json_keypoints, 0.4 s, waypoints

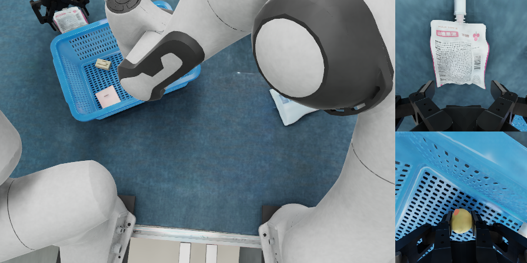R 386 164 27, 0 0 -100, -85 52 0, 26. L 543 411 56, -17 -13 -98, 56 -83 1, 85. Camera 1 2 804, 30 2 -95, 7 -100 0
{"right": {"points": [385.4, 163.6, 146.9, 405.6, 151.5, 27.0, 366.3, 175.6, 26.8]}, "left": {"points": [563.7, 427.0, 173.4, 573.0, 368.0, 56.9, 513.9, 454.5, 55.4]}}

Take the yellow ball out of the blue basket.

{"right": {"points": [389.2, 152.6, 239.5, 398.1, 146.2, 119.5, 381.1, 157.6, 119.4]}, "left": {"points": [509.6, 378.8, 256.7, 522.1, 334.2, 134.2, 463.1, 420.6, 141.6]}}
